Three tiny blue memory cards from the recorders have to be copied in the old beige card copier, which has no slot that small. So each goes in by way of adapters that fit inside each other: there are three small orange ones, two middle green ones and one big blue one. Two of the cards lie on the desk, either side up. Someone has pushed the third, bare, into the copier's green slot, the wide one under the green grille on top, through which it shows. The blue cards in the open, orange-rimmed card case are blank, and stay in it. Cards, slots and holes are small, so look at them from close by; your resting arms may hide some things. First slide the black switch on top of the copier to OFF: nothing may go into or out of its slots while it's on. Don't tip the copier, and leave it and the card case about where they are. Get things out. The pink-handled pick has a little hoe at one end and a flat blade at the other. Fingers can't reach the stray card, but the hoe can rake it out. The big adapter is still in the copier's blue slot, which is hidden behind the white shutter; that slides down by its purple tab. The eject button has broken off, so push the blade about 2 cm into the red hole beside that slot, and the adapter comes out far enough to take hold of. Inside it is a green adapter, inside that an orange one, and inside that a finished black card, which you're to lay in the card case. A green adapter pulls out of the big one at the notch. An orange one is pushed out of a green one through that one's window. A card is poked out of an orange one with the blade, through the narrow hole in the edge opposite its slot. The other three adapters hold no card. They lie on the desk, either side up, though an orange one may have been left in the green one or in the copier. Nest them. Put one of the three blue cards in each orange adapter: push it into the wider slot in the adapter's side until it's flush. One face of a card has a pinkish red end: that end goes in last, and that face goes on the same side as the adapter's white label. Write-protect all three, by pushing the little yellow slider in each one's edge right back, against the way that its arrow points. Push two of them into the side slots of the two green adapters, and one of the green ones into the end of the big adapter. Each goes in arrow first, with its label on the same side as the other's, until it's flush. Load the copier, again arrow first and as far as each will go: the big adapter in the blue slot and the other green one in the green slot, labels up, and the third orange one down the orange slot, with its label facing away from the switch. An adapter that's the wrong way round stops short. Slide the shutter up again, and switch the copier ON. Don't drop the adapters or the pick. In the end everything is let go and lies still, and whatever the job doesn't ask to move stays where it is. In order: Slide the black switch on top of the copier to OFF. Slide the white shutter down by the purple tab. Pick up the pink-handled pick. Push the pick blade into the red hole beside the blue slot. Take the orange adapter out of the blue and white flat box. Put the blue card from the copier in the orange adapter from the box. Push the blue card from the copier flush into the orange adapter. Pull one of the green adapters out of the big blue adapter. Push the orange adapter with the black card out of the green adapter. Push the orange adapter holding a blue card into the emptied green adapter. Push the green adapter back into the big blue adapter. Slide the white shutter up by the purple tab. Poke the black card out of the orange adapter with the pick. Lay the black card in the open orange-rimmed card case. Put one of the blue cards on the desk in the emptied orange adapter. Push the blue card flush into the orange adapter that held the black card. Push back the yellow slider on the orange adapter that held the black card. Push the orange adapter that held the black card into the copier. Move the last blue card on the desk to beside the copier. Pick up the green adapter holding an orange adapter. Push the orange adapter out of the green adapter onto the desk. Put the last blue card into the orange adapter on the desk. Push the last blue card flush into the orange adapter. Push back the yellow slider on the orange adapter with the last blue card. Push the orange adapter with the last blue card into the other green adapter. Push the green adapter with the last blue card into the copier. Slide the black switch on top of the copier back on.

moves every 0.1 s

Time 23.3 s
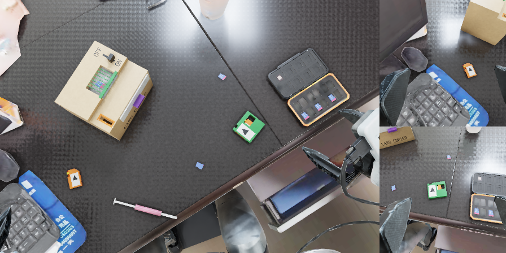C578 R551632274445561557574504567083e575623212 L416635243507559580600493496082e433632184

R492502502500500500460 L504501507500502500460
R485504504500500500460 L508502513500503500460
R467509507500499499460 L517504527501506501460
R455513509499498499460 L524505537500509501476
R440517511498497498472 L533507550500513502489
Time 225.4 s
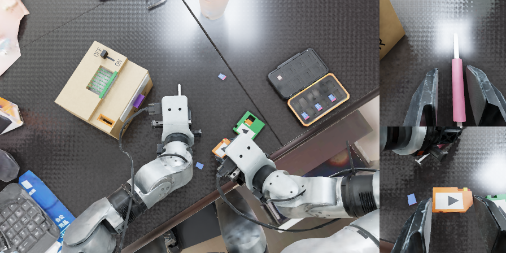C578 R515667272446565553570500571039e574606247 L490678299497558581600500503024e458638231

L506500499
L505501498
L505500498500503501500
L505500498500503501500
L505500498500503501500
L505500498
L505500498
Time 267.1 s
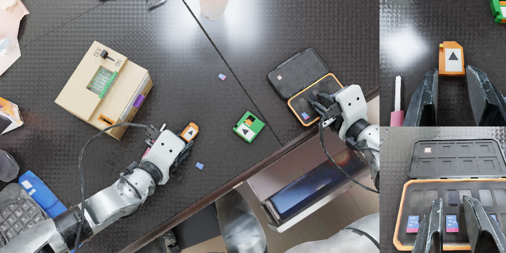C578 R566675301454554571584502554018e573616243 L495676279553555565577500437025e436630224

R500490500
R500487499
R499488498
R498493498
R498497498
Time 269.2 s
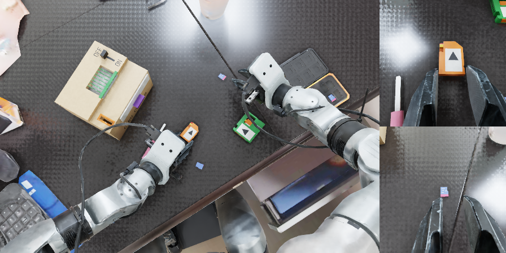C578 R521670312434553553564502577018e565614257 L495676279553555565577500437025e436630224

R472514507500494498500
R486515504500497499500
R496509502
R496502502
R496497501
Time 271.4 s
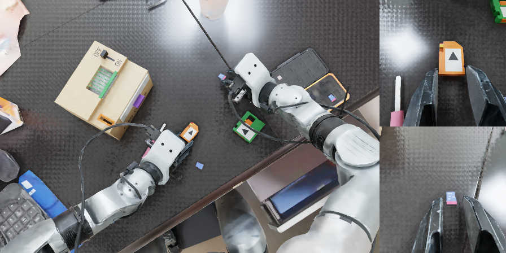C578 R517676314434555552562501578018e560619259 L495676279553555565577500437025e436630224

R494497500
R494497501
R494496501
R494496501
R494496501
R496501501
R498506501501500501500
R498508501
R497506502
R496503501
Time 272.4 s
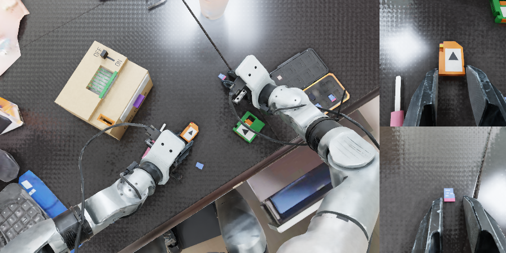C578 R518678314434553553563501578018e558621258 L495676279553555565577500437025e436630224

R497503499
R497503497
R497502498
R497502498
R497503498
R497503498
R497503498
R496502497
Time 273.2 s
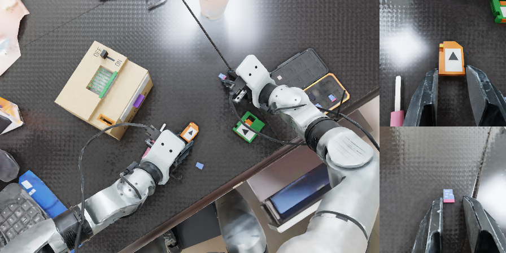C578 R518678315434553553563500578018e558622258 L495676279553555565577500437025e436630224

R496502497
R496503497
R497503497
R497503497
R496502497
R496502497
R496503497
R496503497
R497503497
R496502497
R496503497
R496503497
R496503497
R496503497
R496502497
R496503497
R496503497
R496503497
R496502497499499500482
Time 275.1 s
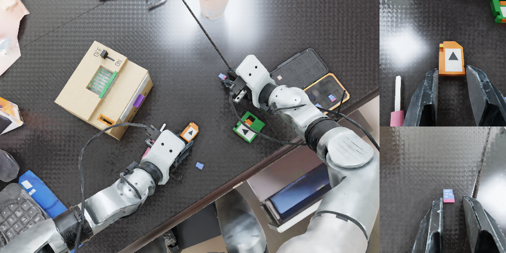C578 R518678315434553553563500578018e558621258 L495676279553555565577500437025e436630224

R496503497499499500482
R496503497499498500491
R496503497499498500491
R495502497499498500491
R495499497
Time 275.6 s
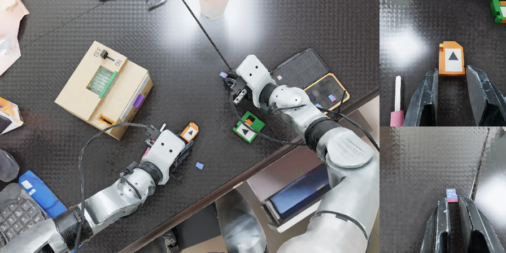C578 R518678315434552554563500578010e558622258 L495676279553555565577500437025e436630224

R496495497
R495495497
R494496498
R493498499
R495498500
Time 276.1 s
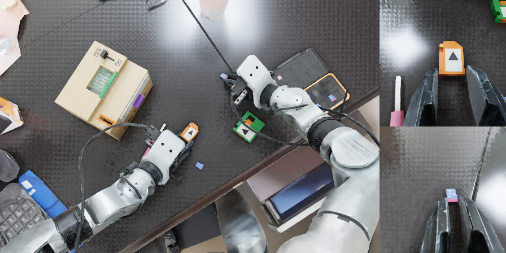C578 R518677314434554552563501578010e559620258 L495676279553555565577500437025e436630224

R495498500
R495498500
R495498500
R495498500
R495498500
R494498500
R495498500
R495498500
R494498500
R495498500
R494498500
R494498500
R494498500
R494498500
R494498500
R495497500
R495497500
R495497501
R497498501
R497498501
R496497501
R496490501 L500494500
R496483500 L500487500
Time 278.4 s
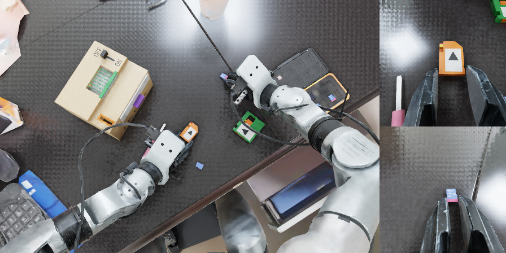C578 R518676314434554552562500578010e560619258 L495675279553555565577500437025e436630224

R491475486 L501495500
R484472471499500501491 L502505501
R476472451 L500508502
R470477437 L499504502
R468491430500498502491
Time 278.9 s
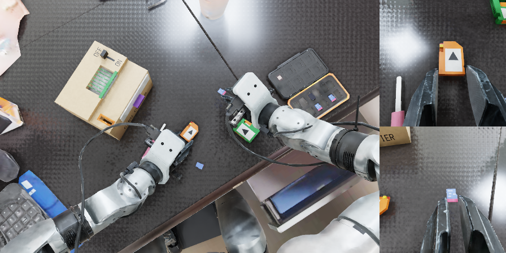C578 R516667301437555554565500576010e569608255 L495675279553555565578499437025e436630224

R467504430500498503491
R471512440501498503491
R475514450502498503491
R484513469502498502491
R489512481501498502491
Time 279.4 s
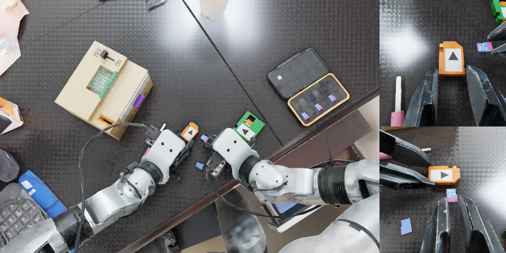C578 R506673277436555554565500576010e569615251 L495676279553555565578500437025e436630224

R495506493
R496502495
R496499496
R495498495
R495498495
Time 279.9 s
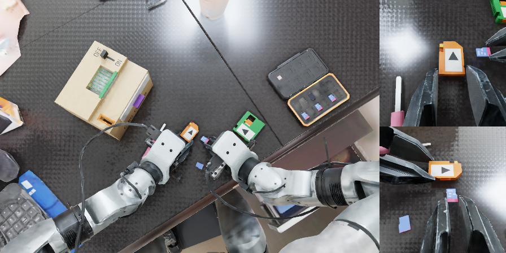C578 R507675277436554555565499576010e569617251 L495676279553555565578500437025e436630224

R494498495
R494498495
R495498495
R495498495
R495498495
R495498495
R495498495
R495498495
R496498496
R496498497
R498498498
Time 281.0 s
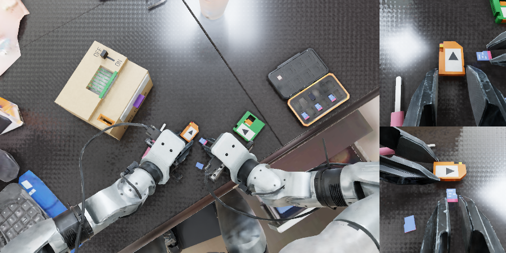C578 R506675276435554554564500577010e568617250 L496676279553555565578500437025e437630224

R498499499
hold
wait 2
R497500501
R495501504
R495502506
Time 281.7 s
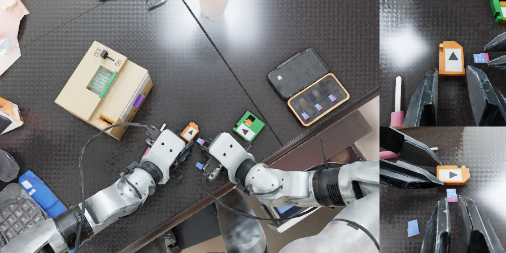C578 R504674276434553554563500577009e568618251 L496676279553555565578500437025e437630224

R497503507
R498502505
R499501504
R500501503
R501500503
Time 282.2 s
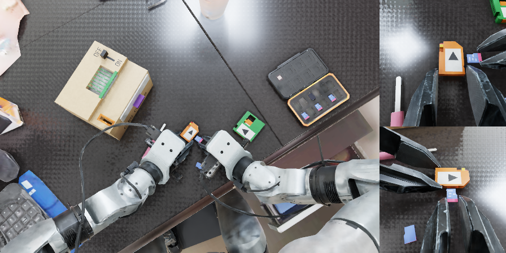C578 R503675277434553554563500577009e567619251 L496676279553555565578500437025e437630224

R501500502
R501500502
R501500502
R501500502
R501500502
R501500502
R501500502
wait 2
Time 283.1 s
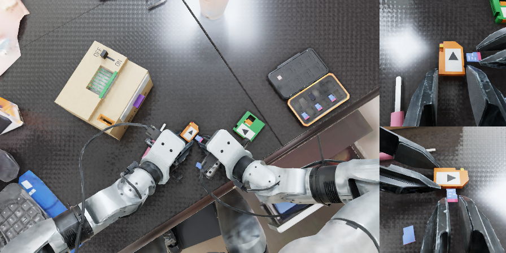C578 R504675278435553554564500577009e567618251 L496676279553555565578500437025e437630224

hold
R498500502
R497500503
R497501502
R497501501
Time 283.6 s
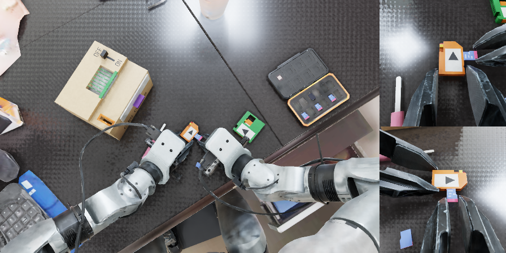C578 R503675279435554554564500577009e567619252 L495676279553555565578500437025e437630224

R496500502
R496500502
R496500503
R495500503
R496500502
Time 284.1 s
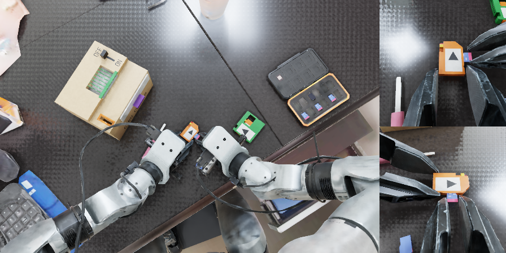C578 R502675279435554554564500577009e566619252 L496675279553554565578500437025e437630224

R498500501
hold
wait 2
R499500500500500500514
R499500500500500500507
hold
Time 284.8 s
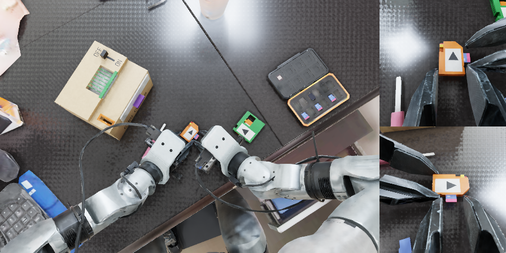C578 R502675280435554554564500577018e566619253 L495676279553555565578500437025e437630224

hold
hold
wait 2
R506498495
R512497490
R515496486
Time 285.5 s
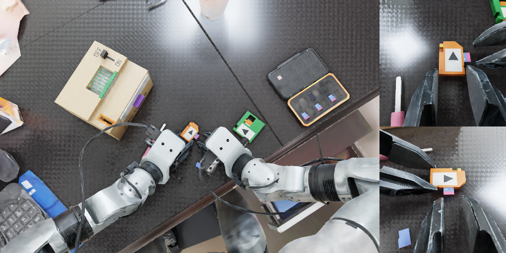C578 R504675278436555554565500576016e567618252 L495676279553555565578500437025e437630224

R514495484
R508496489
R503497493
R499498496
R500499496
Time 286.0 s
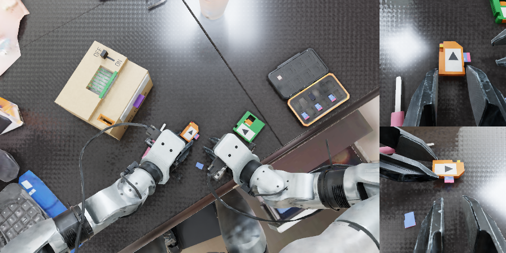C578 R507674276435554554564501577016e569617250 L495676279553555565578500437025e437630224

R500500497
R501500497
R501500497
R500500497
R501500497
R501500497
R500500497
R500500497
R500500497
R501500497
R500500497
R500500497
R500500498
R500500498
R500500498
R500500498
R500500498
R500500498
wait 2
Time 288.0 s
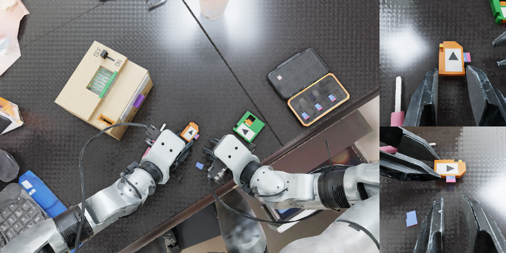C578 R507674275435554554564500577016e569616250 L495676279553555565578500437025e437630224

hold
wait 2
L500504500
L499508500
L500508499500499500521
L502505498500500500521
